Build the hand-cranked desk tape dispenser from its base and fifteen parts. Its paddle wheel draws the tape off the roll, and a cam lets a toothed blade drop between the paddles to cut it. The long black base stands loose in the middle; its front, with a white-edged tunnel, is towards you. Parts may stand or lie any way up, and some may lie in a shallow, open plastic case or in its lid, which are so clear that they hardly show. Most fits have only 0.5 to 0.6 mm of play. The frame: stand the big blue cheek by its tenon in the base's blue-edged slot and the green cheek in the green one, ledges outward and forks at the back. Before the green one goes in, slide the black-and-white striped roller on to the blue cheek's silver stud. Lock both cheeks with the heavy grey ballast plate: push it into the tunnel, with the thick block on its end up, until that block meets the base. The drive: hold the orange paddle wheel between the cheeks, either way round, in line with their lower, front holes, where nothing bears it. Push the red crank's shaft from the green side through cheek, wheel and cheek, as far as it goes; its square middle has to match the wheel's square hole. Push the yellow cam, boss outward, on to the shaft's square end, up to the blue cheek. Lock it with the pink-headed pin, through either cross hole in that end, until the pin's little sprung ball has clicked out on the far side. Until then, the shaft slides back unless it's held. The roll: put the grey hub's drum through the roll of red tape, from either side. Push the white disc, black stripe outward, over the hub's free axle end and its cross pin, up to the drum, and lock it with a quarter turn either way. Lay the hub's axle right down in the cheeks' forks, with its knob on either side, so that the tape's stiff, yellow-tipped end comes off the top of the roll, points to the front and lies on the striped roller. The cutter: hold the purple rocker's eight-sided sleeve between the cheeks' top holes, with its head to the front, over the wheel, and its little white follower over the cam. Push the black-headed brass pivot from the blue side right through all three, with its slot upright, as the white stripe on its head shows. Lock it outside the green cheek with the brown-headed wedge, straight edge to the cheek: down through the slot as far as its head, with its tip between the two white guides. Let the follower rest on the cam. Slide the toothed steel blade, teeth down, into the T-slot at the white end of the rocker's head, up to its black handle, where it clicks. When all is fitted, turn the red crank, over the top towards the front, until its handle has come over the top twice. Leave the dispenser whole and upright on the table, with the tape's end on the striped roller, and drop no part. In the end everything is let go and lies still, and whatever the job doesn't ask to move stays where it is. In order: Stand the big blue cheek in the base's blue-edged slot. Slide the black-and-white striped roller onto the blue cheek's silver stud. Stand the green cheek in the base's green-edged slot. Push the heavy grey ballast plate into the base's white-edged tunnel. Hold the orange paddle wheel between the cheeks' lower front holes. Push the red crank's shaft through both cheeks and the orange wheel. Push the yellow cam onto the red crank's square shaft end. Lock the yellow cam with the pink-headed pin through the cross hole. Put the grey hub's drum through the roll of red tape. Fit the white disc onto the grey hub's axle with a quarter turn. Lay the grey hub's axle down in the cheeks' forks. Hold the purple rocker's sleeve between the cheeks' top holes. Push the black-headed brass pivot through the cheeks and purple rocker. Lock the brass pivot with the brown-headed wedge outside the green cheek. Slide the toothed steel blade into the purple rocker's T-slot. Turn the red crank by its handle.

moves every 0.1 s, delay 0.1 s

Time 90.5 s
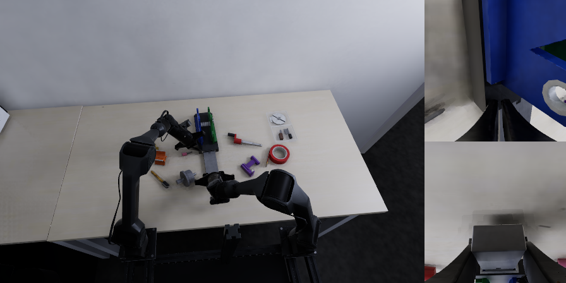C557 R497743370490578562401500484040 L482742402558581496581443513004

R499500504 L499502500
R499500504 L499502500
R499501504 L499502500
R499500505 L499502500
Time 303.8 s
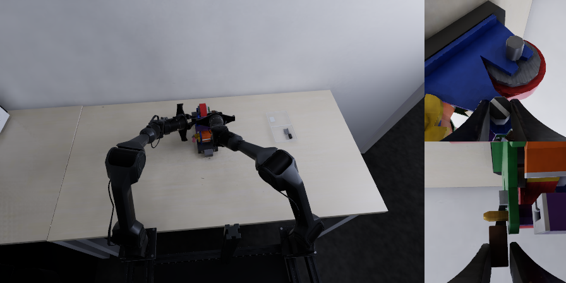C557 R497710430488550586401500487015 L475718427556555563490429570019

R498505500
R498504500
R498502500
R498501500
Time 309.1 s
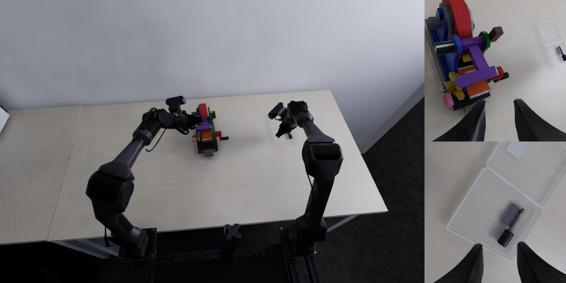C557 R585728422510596528574474562029 L480691401548573548587455481026

R526513495497542531500 L500498499
R520517499498537527500
R515521502498531523500
R506524505499520515500
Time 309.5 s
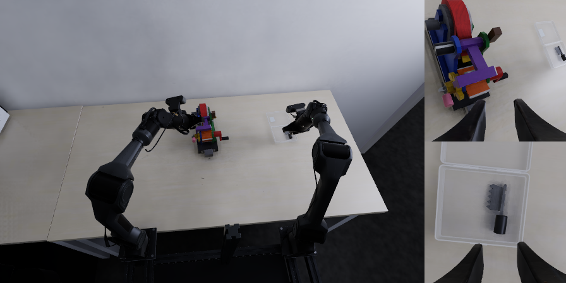C557 R593733421493597524597501522029 L480690401548573548587455480026

R501526509500511508500
R499517508501505504500
R499509505501502502500
R499502504
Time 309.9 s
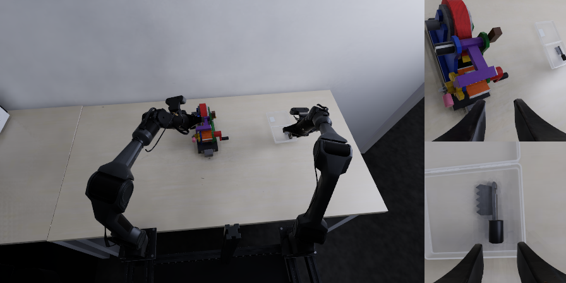C557 R594741422488597523599510510029 L480690401548573548587455480026

R499500503
R499500503
R499500503
R499500502
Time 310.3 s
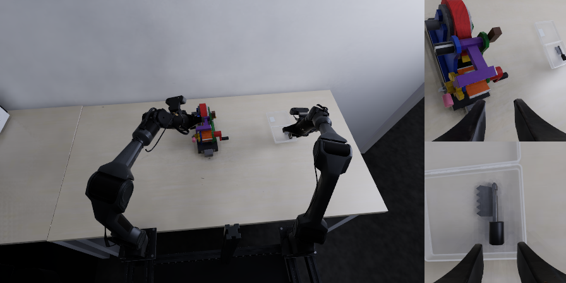C557 R594741422488596523599510509029 L480690401548573548587455480026

hold
hold
hold
hold
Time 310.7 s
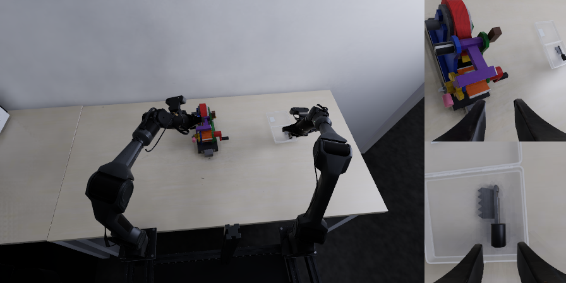C557 R594741422487596524599511509029 L480690401548573548587455480026

R500502502
R500505504
R499508504
R499509504
R498509503
R498509503
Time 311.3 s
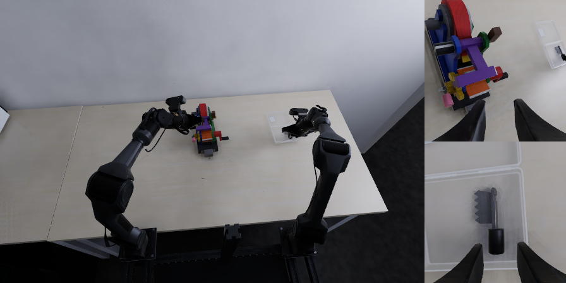C557 R594744423487596524599511508029 L480690401548573548587455480026

R497508503
R498507503
R498506503
R497506503
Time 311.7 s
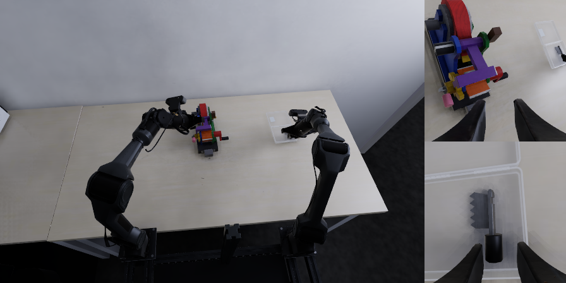C557 R594746424487596524599511507029 L480690401548573548587455480026

R497504502
R497502501
R497500501
R496499501
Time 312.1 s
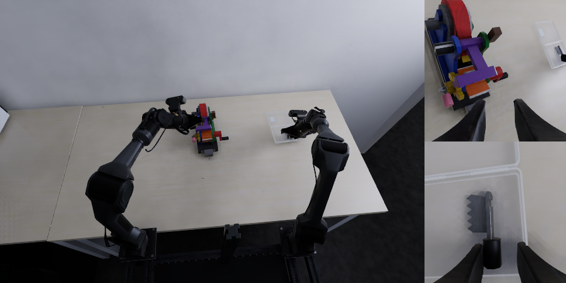C557 R594748424487596524599511507029 L480690401548573548587455480026

R496500500
R497500500
hold
hold
hold
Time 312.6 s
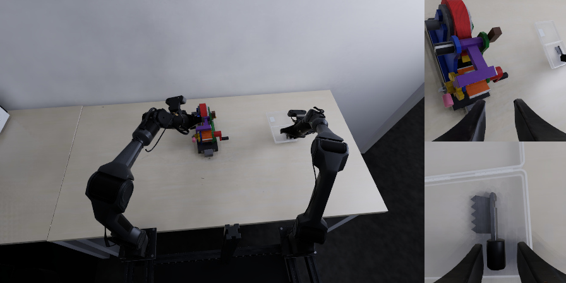C557 R594747425487596524599511508029 L480690401548573548587455480026

hold
R500500500500500500471
R500500500500500500471
R500500500500500500484
R500500500500500500486
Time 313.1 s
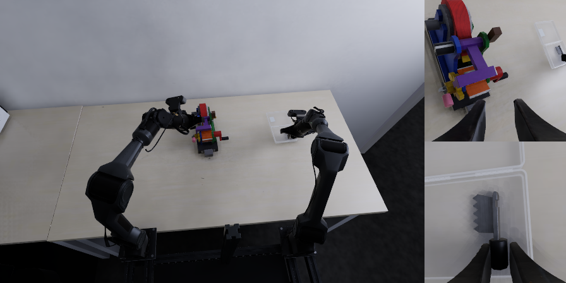C557 R594747425487596524599511508015 L480690401548573548587455480026

R500500500500500500486
R500500500500500500486
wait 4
R501490499
R502481499
R492472495501499498490
R483464491503497496490
R460468491509488491490
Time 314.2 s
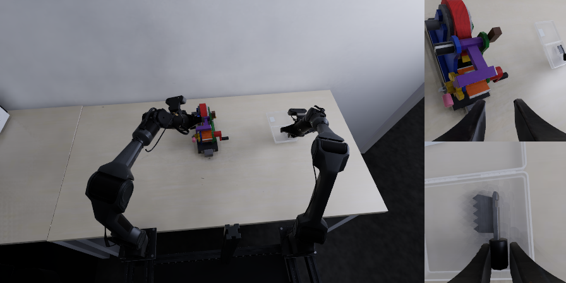C557 R591741424488596525599510509015 L480690401548573548587455480026

R442476492515479486490
R428485498522471484490
R423488502526465483490
R426488504529462483490
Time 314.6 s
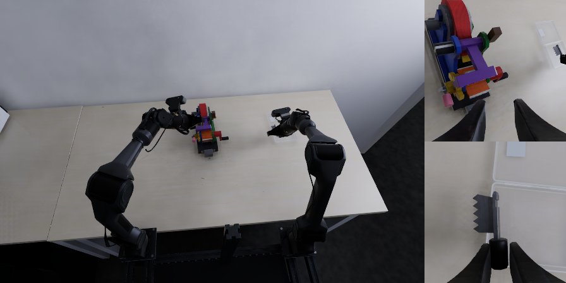C557 R569736421491591540593493536015 L480690401548573548587455480026

R430486503531462483490
R436483501533463482490
R439481500534464482490
R444477498536466480490
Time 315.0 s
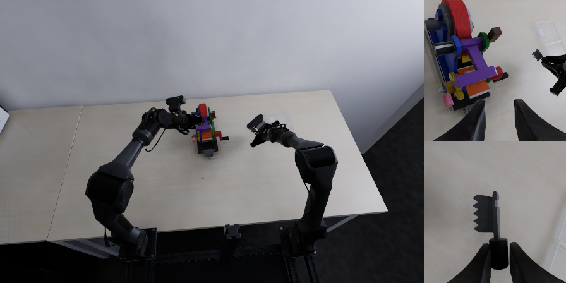C557 R547734421483576563567462564015 L480690401548573548587455480026

R449473496537468479490
R455469495538471478490
R459466495539474478490
R461462494539476478490
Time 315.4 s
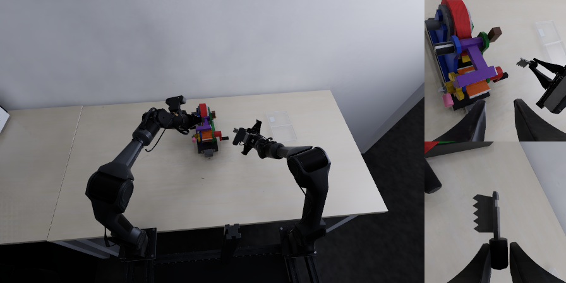C557 R531727419471552580530425559015 L480690401548573548587455480026

R462462494539478479490
R463467497533481483490
R463473500528484486490
R466484500517490492490
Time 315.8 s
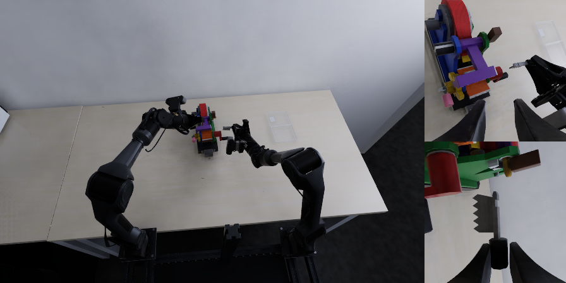C557 R518717418459527587503405530015 L480690401548573548587455480026

R468489501509494496490
R480493501504497499490
R491496501
R498499501
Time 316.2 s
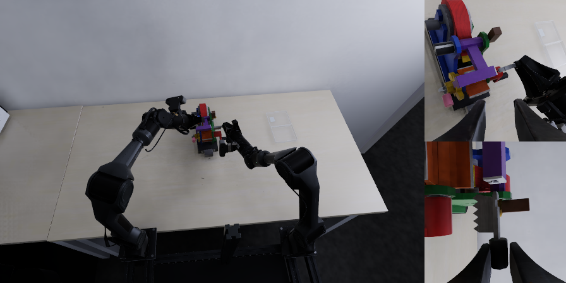C557 R510714418453521586497403523015 L480690401548573548587455480026

hold
R501499502
R501499502
hold
R500500501500501501490
R501500501
R500500501
hold
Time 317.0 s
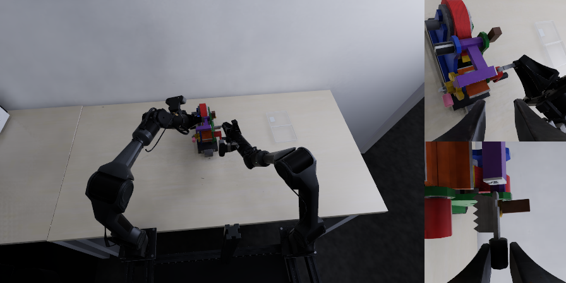C557 R510715418454521586498403523015 L480690401548573548587455480026

R498499500
R497500499
R496500499
R496500499
R496500499
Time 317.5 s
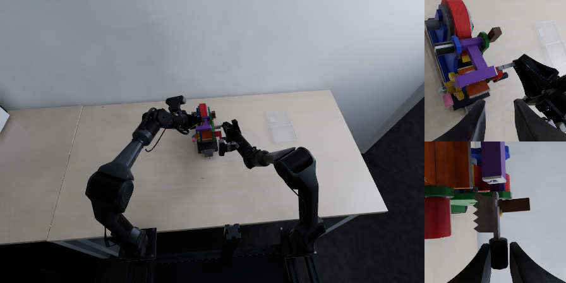C557 R510715418455521587498403523015 L480690401548573548587455480026

R498500499
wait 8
R499500499
R498500499
R498500499
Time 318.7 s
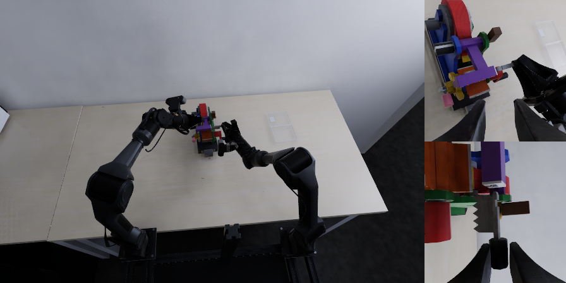C557 R509715418454521586498403522015 L480690401548573548587455480026

R498500500
R498500500
R498500500
R497500500
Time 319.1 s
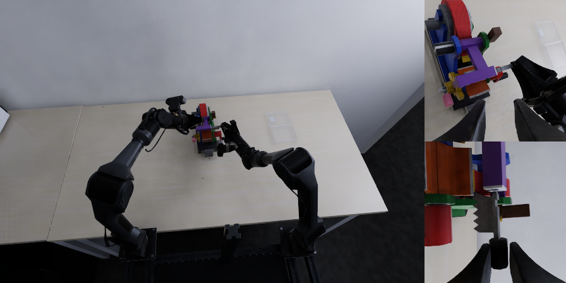C557 R508715418454521586498403522015 L480690401548573548587455480026

R497500500
R496500501
R495500501
R496500500
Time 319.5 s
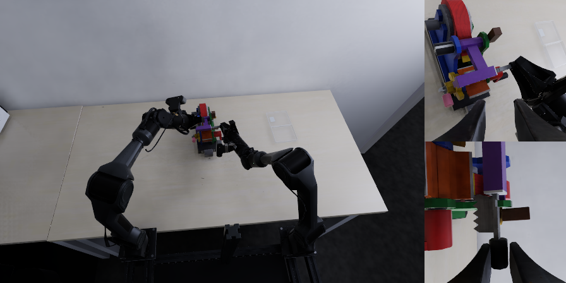C557 R507715417454520587498402522015 L480690401548573548587455480026

hold
hold
hold
hold
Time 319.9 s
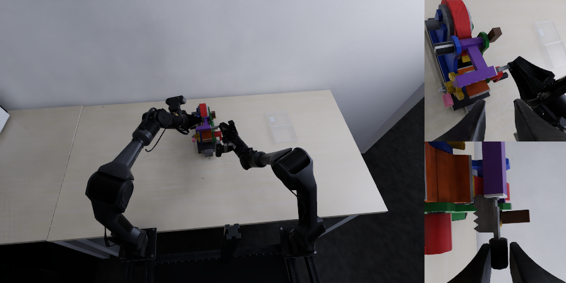C557 R506715417454521587498402522015 L480690401548573548587455480026

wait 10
R495500500
R490499499
R486499498
R486499497499500499490
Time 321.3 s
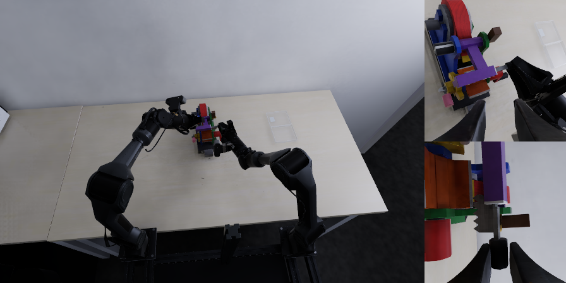C557 R504714417454521586498403522015 L480690401548573548587455480026

R491499498
R492499499
R492499499
R491499499
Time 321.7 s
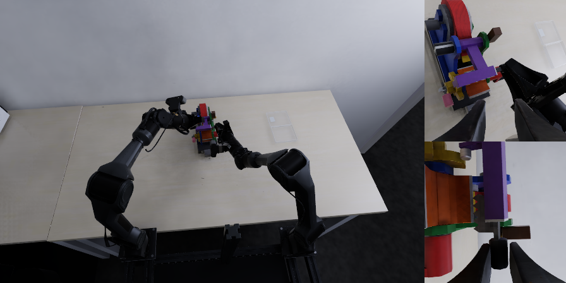C557 R501714417455522586497403523015 L480690401548573548587455480026

R493499499
R494499499
R494499499
R493499499
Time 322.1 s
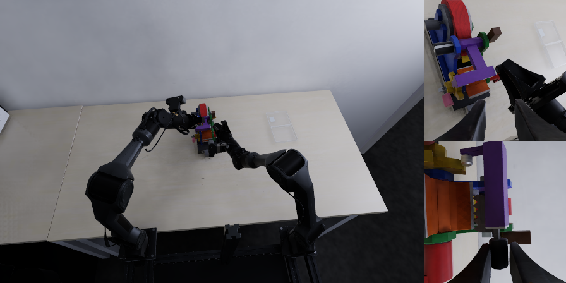C557 R500714416455522587497403524015 L480690401548573548587455480026

R493499499
R493498499
R493499499
R495499499
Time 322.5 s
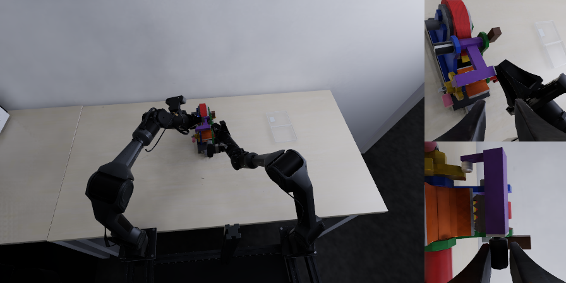C557 R498714416455522587497403524015 L480690401548573548587455480026

R497499499
R498499499
R498499499
R498499499
R498499500
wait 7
R501500500500500500514
R503500501500501500507
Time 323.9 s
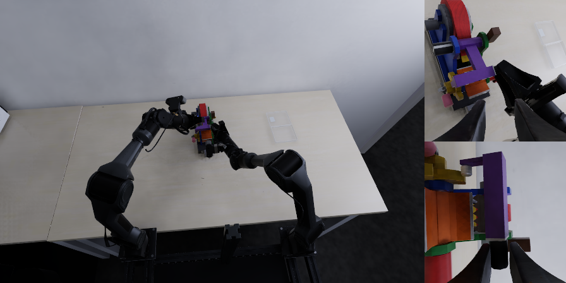C557 R497714416455522587497403523016 L480690401548573548587455480026

R502500501
R503501501
R504501501
R504501501
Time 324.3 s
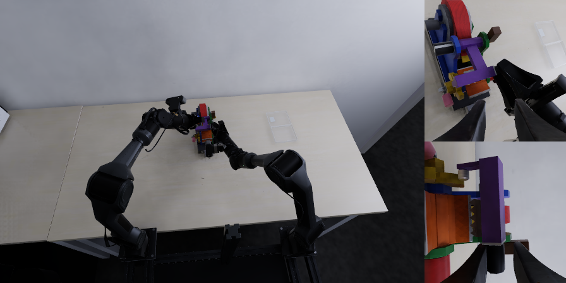C557 R497714416455522587497403523022 L480690401548573548587455480026

R504502501
R504501501
R504501501
R503501501
R502501500
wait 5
R504498492500500500518
R508495484500500500518
R513489479497502504510
R515481479494504509500
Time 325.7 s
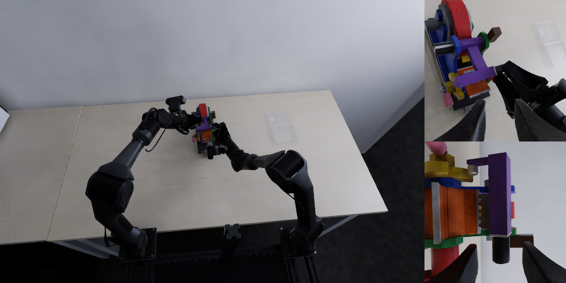C557 R500715412456524586496403525039 L480690401548573548587455480026

R513482488485508519500
R511488496476510527500
R506496501469511534500
R501498504467512537500
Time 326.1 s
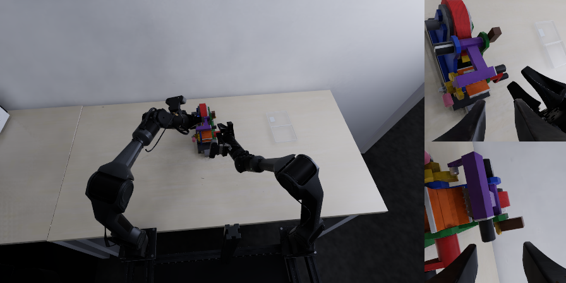C557 R503710409458530586517410540039 L480690401548573548587455480026

R498496508467513538500
R497496508467514538500
R497495507466515538500
R497495506466516537500
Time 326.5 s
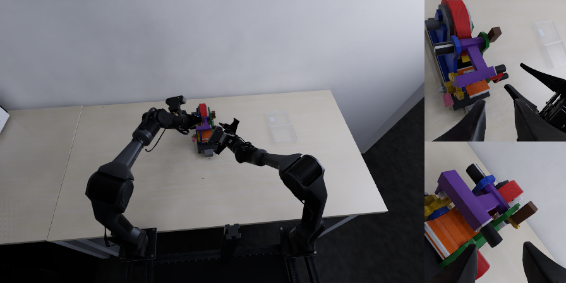C557 R502711411457545578555444562039 L480690401548573548587455480026

R497495506462520539500
R498495506458523540500
R499496504462522535500
R501498503467520528500
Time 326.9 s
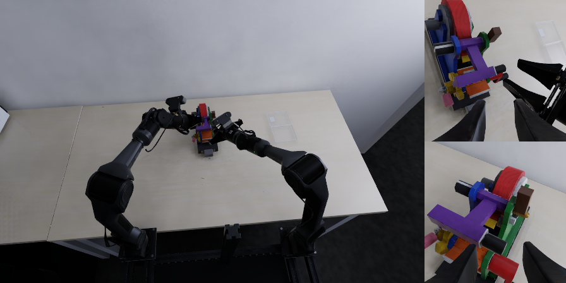C557 R501709413452558566584508554039 L480690401548573548587455480026

R504503502468520523500
R507506502466522522500
R510506502464525522500
R512507502464528522500
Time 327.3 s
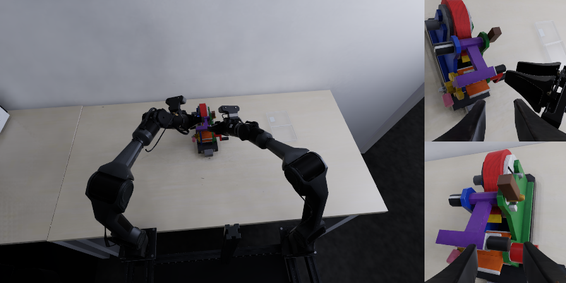C557 R502710413452567556587540528039 L480690401548573548587455480026

R514508501464530520500
R516509500464531518500
R518511500464532516500
R520512499464534514500
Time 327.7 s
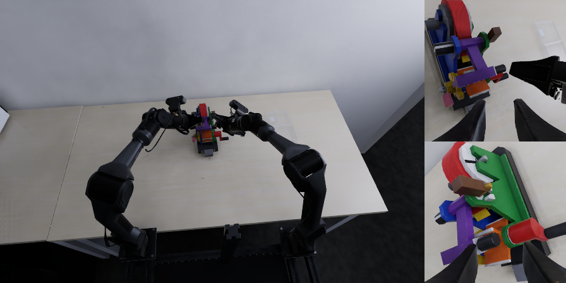C557 R505712412453578542574560471039 L480690401548573548587455480026

R522515499465536512500
R522517498466537511500
R521521498467537509500
R520524497468536508500
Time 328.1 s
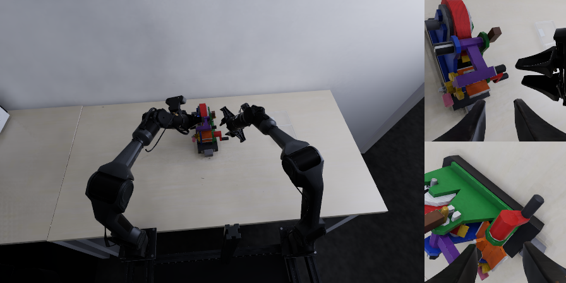C557 R511716412458586530545548425039 L480690401548573548587455480026

R514530498473530506500
R510534499478525504500
R503533501486515502500
R498530503492508501500
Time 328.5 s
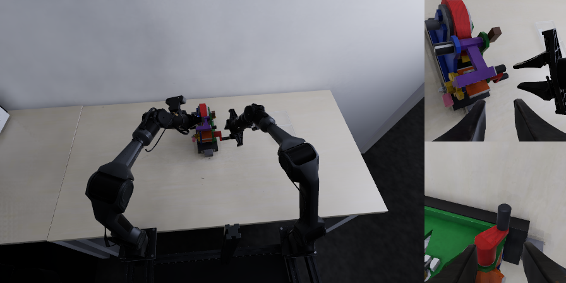C557 R514726411462590519518528406039 L480690401548573548587455480026

R498518504497504500500
R498508504
R499501504
R500499503
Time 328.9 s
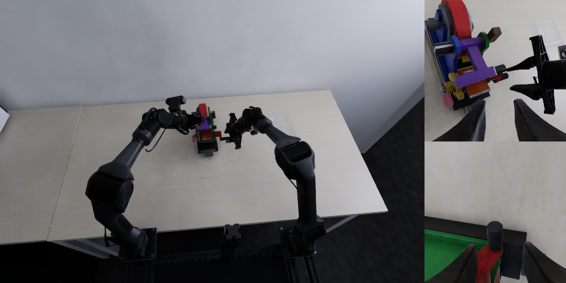C557 R513731412463591518515525404039 L480690401548573548587455480026

R500500502
hold
hold
hold
hold
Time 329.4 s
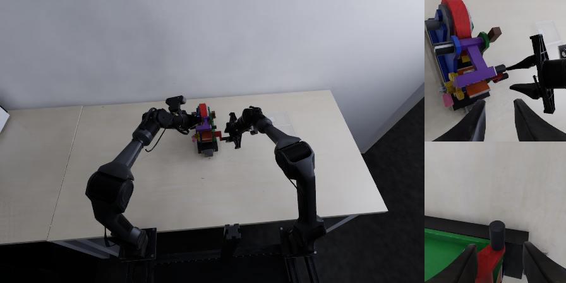C557 R513731412463591518514525404039 L480690401548573548587455480026

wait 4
R498505502
R496511503
R496510503
R495511502
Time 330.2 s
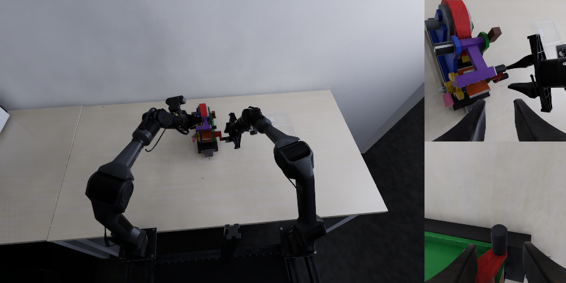C557 R513733413463591519514525404039 L480690401548573548587455480026

R494509501
R494508502
R494508502
R495508502
